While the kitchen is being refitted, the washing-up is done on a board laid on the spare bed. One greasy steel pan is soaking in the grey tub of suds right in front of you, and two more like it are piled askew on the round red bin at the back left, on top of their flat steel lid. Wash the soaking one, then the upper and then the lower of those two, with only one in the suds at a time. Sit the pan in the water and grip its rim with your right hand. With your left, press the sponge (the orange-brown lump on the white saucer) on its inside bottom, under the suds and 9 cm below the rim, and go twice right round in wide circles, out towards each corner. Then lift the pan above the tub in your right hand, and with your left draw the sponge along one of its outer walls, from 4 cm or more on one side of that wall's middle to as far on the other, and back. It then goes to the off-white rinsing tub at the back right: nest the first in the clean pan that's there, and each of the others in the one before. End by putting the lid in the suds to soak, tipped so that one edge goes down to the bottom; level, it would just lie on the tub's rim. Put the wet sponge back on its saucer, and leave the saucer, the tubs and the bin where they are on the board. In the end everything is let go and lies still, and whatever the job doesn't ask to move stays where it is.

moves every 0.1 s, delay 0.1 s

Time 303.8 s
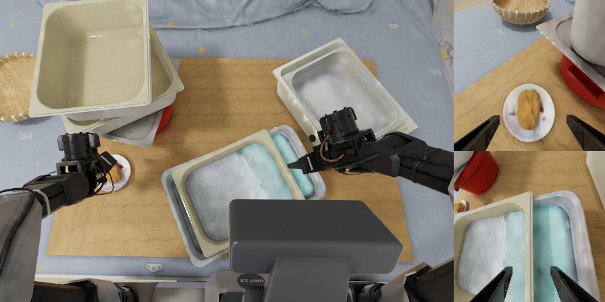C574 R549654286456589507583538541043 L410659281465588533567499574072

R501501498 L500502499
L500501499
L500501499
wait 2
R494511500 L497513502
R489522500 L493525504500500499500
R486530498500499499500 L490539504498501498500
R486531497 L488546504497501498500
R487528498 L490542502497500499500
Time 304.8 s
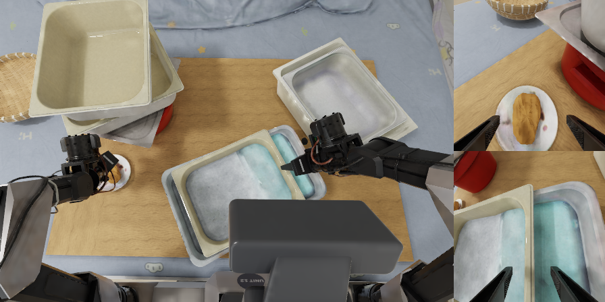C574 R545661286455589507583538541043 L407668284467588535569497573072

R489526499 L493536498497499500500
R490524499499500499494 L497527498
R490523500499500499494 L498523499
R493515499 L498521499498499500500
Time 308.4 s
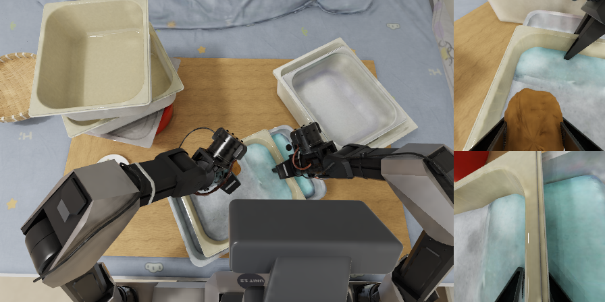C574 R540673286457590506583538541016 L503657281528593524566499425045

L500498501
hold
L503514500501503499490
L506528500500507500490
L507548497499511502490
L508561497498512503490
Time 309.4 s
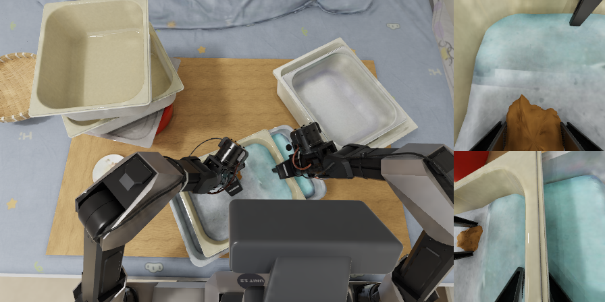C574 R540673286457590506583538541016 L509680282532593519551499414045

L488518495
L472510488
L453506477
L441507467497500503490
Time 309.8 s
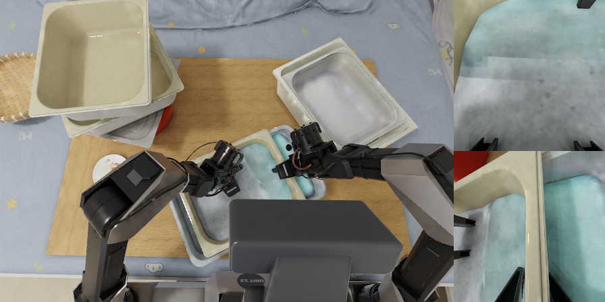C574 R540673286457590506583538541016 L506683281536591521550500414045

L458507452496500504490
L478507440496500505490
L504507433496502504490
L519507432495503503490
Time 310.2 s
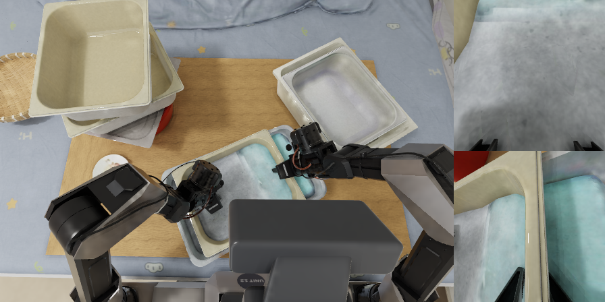C574 R540673286457590506583538541016 L496683265534591525555502416045

L536507457495505503490
L548507484496505503490
L555507506497503502490
L557507516499503501490
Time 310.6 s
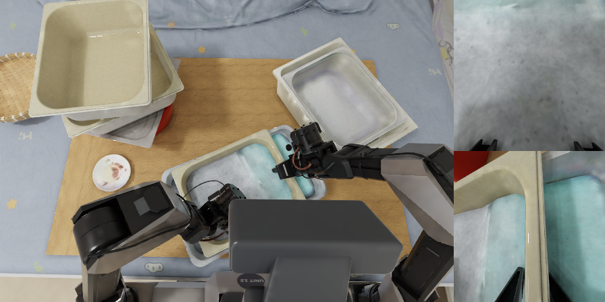C574 R540673286457590506583537541016 L510683257533592520552500415045

L554506523500501500490
L552506527501500498490
L530506538
L509507548501501499490
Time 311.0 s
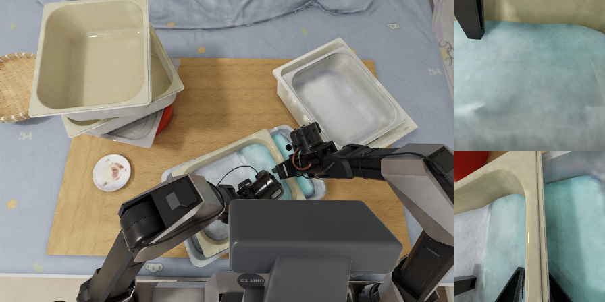C574 R540673286457590506583537541016 L531683267535591520551499414045

L484506555
L470506556
L453506529498498504490
L441506506497497506490
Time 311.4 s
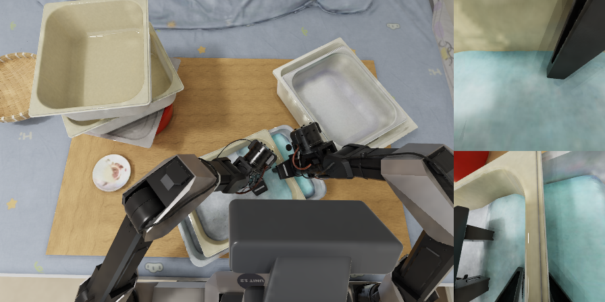C574 R540673286457590506583537541016 L527683285538590520549499413045

L436506483497499506490
L435506474497500505490
L435507466497500504490
L436507463497499504490
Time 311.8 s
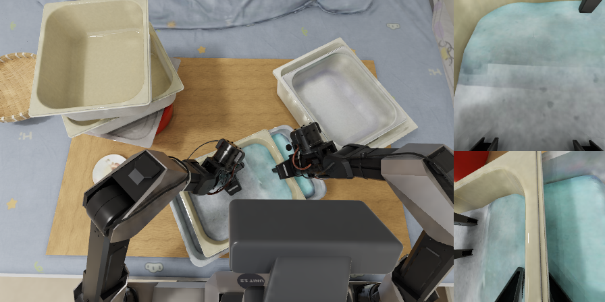C574 R540673286457590506583537541016 L507683282536591521550500413045

L458507451497499504490
L479507440496500505490
L504507433495502504490
L519507432495504503490
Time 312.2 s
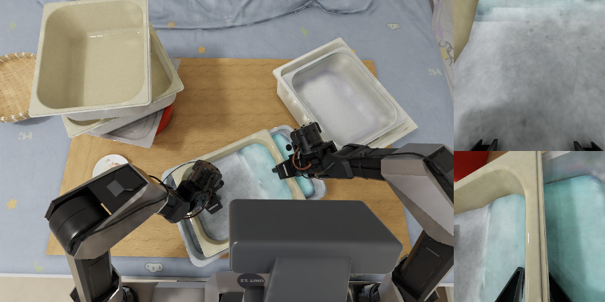C574 R540673286457590506583537541016 L495683268534591524554502416045

L536507457496505503490
L548507484496505503490
L555506506497503502490
L556507516
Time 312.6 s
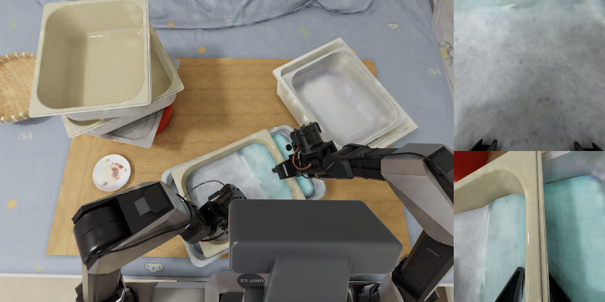C574 R540673286457590506583537541016 L513683257533592519552500415045

L554506523500501499490
L553506527501501498490
L530506538501501498490
L510507548
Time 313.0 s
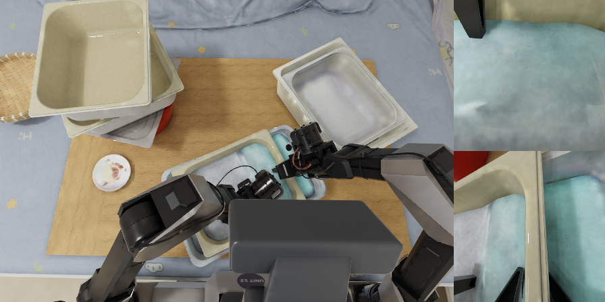C574 R540673286457590506583537541016 L531683267536591520550499414045

L483507554
L470506557
L453506529499498504490
L442506506498497505490
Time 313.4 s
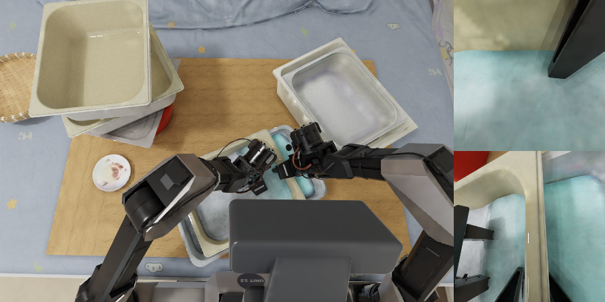C574 R540673286457590506583537541016 L526683285538590520549499413045

L436506482497499505490
L434506474497499505490
L435507466497500505490
L436507463497500504490
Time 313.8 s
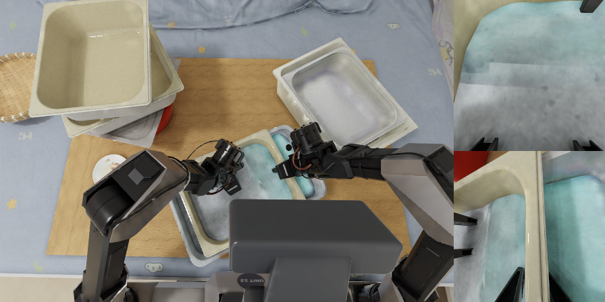C574 R540673286457590506583537541016 L506683282536591521550500414045

L456507456496499504490
L474507451496499505490
L487491463496501504490
L491476477495503503490
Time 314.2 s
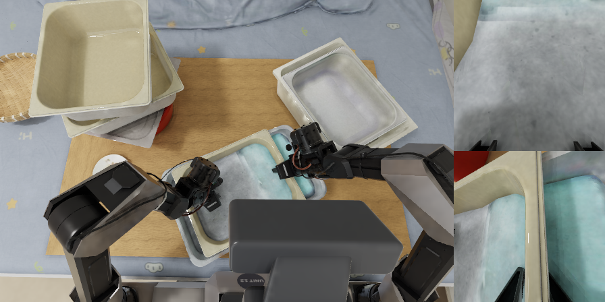C574 R540673286457590506583537541016 L494683269534592522552501415045

L494452495
L500432507503499498490
L495425507505500497490
L487427503504501496490
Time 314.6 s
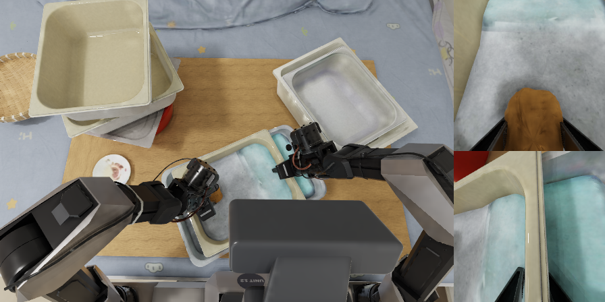C574 R540673286457590506583537541016 L490668264530594515550498414045

R500496500 L466445496504501496490
R500492500 L449460491505502496490
R500488500 L436474485503501497490
R501483500 L435478484503500497490
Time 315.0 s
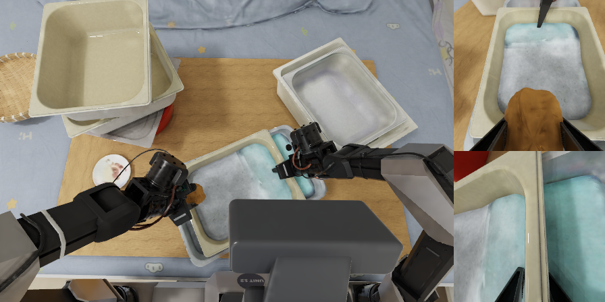C574 R540673286457590506584537541016 L476650261534593516545498411045

R499472500500500502490 L443482488504499498490
R497464499500500503490 L453486490504498499490
R496454499500500504490 L473492495502497500490
R494447500501499505490 L488497498501497501490
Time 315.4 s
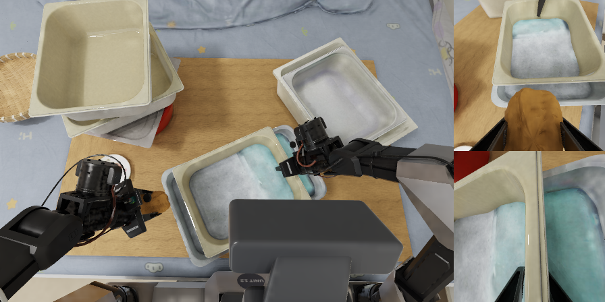C574 R541666285459591505584536539016 L457644256537591518543500410045

R494443501502499506490 L499499500
R493442503502500506490
R493448505503501506490
R493455504503500506490
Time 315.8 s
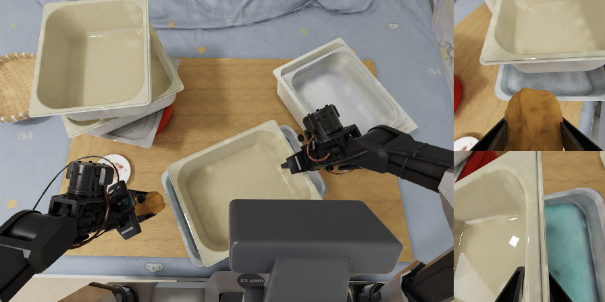C574 R541649284457590502583539539016 L455644255536591518544500410045

R495471502502500504490
R495482501502500504490
R495489501502500503490
R496490501502500503490
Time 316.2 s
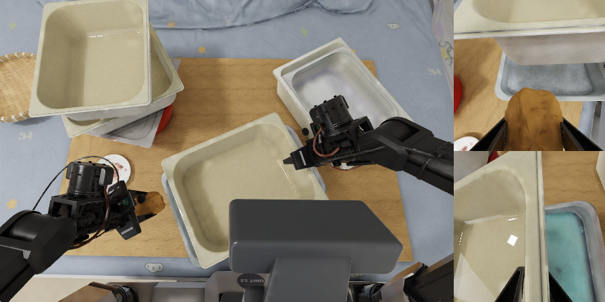C574 R541642285455589503583540539016 L455644255536591518544500410045

R496490501502500503490
R496490501502500503490
R496491501502500503490
R497494501
R499497501
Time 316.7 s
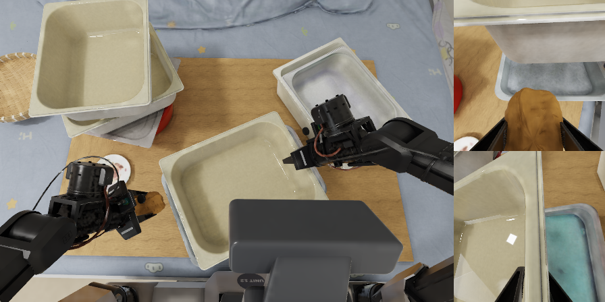C574 R540641285453588504582541540016 L455644255536591519544501410045

hold
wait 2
L510498506499500501490
L520496512
L528495515499501501490
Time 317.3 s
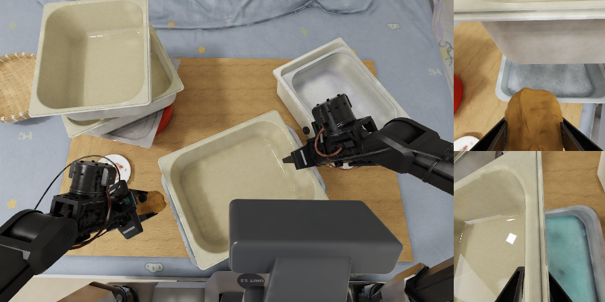C574 R540640285453588505582541540016 L458642257536592519546501411045

L528497515498501502490
L524500512
L519502508
L516503492
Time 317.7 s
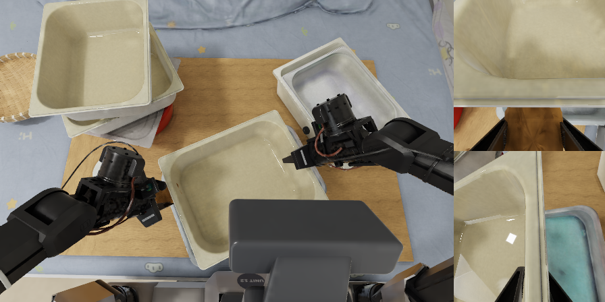C574 R540640285453588505582541540016 L466642262533593518546501411045

L517501478
L520500467
L521498465501503498490
L522497464501503498490
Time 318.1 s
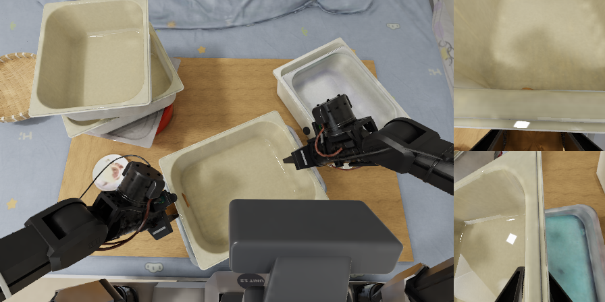C574 R540640285453588505582541540016 L471643254531594517548501412045

L523497463500503497490
L522497465500504497490
L521497468501504498490
L514497481501503498490
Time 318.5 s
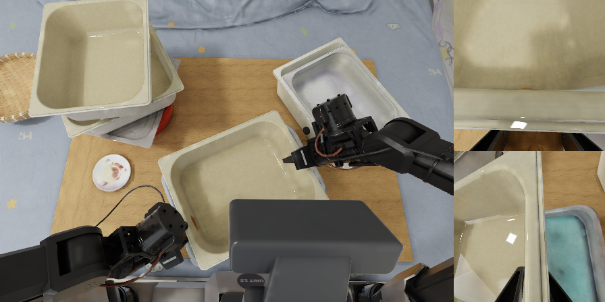C574 R540640285453588505582541540016 L478643241531593518548501412045

L509498491500504498490
L500499510
L494499523
L488498536500496499490
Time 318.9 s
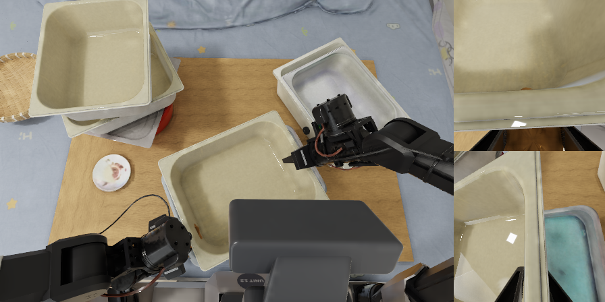C574 R540640286453588506582541540016 L479643238533593515541500409045

R500500497 L485497541501495499490
R500501496 L484496544502495499490
R500501497 L484497543502496499490
R500501498 L485499541502496499490
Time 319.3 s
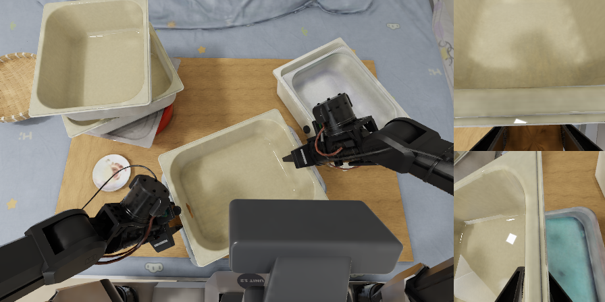C574 R540640286453588506582541539016 L472642251534593515541500409045

L486500539501496500490
L484499522501497500490
L483499507
L480499497
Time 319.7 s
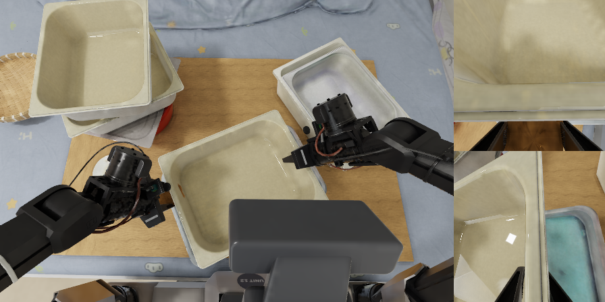C574 R540640285452588505581542540016 L466642261534593516543500410045

R501501502 L479498494
R509500505500505499490 L472503501499493500490
R516498507500508499490 L467508510499488501490
R531496510501514499490 L454515519498482502490
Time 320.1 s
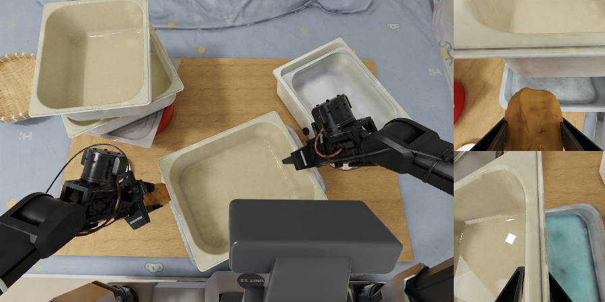C574 R540640285453588504582542539016 L458642261534592518547500412045

R541493514501519499490 L447519523498479501490
R552490516501523499490 L440524524497476502490
R557488518502526499490 L440526523496477501490
R559490518502528499490 L441527523496478501490
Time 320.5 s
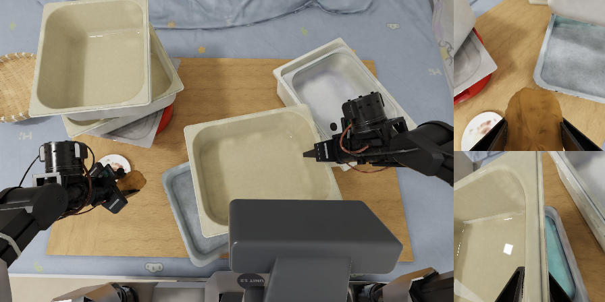C574 R556639289456589514590541517016 L438648270527593527569501427045

R557491519502528499490 L441527524496478501490
R554494519502528499490 L451524520496481500490
R551496520502528498490 L460522515497485499490
R548497520502527498490 L478514508498492499490
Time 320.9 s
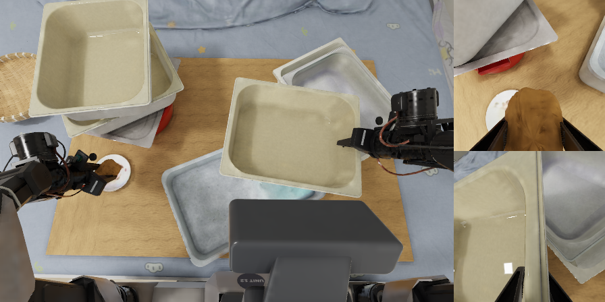C574 R577637296466589529590540482016 L418656278519594530585500447045

R547498520502527498490 L491507502498497500490
R546500521502527498490 L498503500
R546500523502527497490
R544502524502526497490
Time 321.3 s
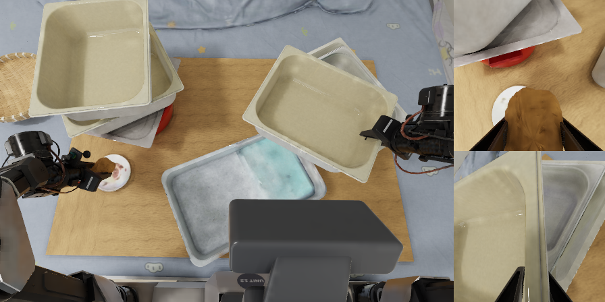C574 R592638302478590538578540451016 L414659279517594530587499451045

R541503525502526497490
R536504525502524497490
R533504524502522496490
R525502521503517497490
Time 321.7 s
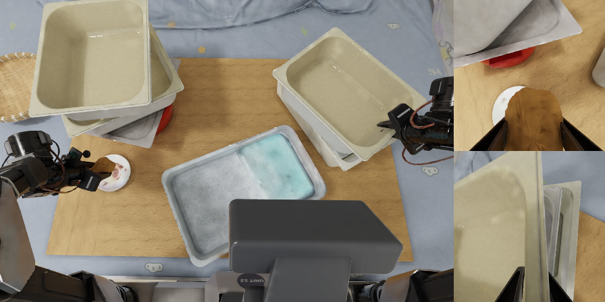C574 R605640309493591541558537427016 L413659279517594530587499451045

R521501519503513497490
R515497513503507497490
R511495509503504497490
R509493506503502497490
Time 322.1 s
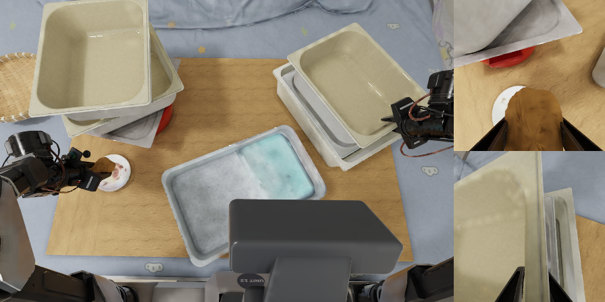C574 R609643313499591541548537420016 L413659279517594530587499451045

R508493506504502497490
R509492506504502497490
R508492506504502497490
R507493504503502498490
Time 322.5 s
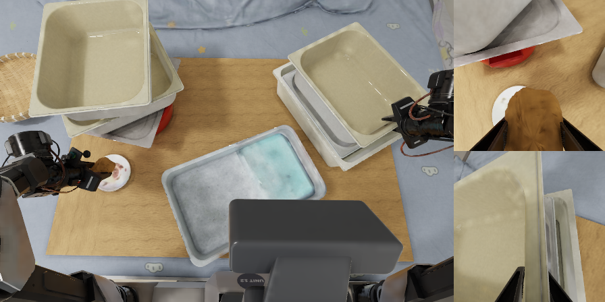C574 R610642314500591542548537420016 L413659279517594530587499451045

R504495504503501499490
R502496502
hold
hold
